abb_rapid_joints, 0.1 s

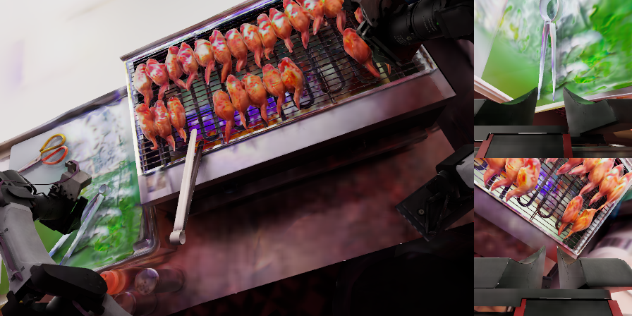R joints -1 63 73 -60 -4 -19, 265 -336 359, 64 7 -76, 29 -94 16, 22. L joints 13 141 135 -71 1 76, 504 481 196, 24 4 -97, -86 -45 -23, 49. Camera 12 -3 890, 44 1 -90, -54 -80 -27
T_ROB_R: MoveAbsJ [-0.5,63.1,73.0,-59.5,-4.4,-19.5], vmax, fine, tool0;
T_ROB_R: g_MoveTo 21.6;
T_ROB_L: MoveAbsJ [12.7,140.8,135.2,-70.7,0.7,75.7], vmax, fine, tool0;
T_ROB_L: g_MoveTo 49.2;

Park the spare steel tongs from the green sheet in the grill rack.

T_ROB_R: MoveAbsJ [-8.8,69.3,81.9,-67.6,-9.2,-21.5], vmax, fine, tool0;
T_ROB_L: MoveAbsJ [12.7,141.1,135.3,-70.6,0.7,75.7], vmax, fine, tool0;
T_ROB_L: g_MoveTo 48.3;
